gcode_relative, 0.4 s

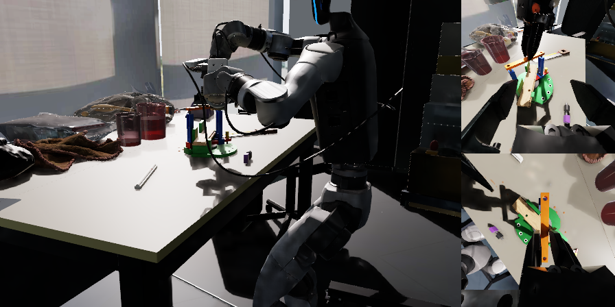R 360 19 139, 15 34 -93, 91 -42 -1, 13. L 282 91 152, 44 -83 -35, -89 -47 0, 81. Camera -254 1065 312, 44 -86 -26, -89 -46 0

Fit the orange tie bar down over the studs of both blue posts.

T1 G91 G1 X0.2 Y-0.2 Z-1.9 A0.0 B0.0 C0.0 S0.0
